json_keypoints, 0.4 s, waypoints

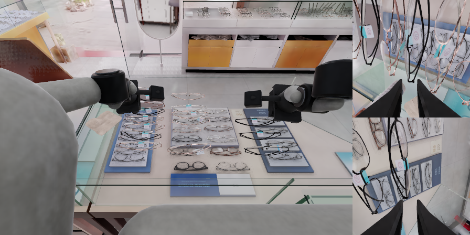R 457 -235 288, 47 -7 -88, 87 -13 48, 16. L 514 214 265, 46 5 -88, -88 -11 -47, 18. Base. Camera 64 61 668, 70 1 -71, 0 -100 -1
{"right": {"points": [399.6, -226.9, 393.5, 440.8, -233.0, 279.5, 472.4, -237.9, 296.9]}, "left": {"points": [458.1, 207.8, 371.3, 497.1, 211.8, 256.3, 530.2, 215.7, 273.9]}, "base": [0.0, 0.0, 0.000]}

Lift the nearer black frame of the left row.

{"right": {"points": [398.2, -227.3, 392.7, 440.1, -232.9, 278.8, 473.1, -237.9, 297.6]}, "left": {"points": [468.3, 209.9, 356.9, 507.8, 212.9, 242.1, 540.5, 216.6, 259.6]}}
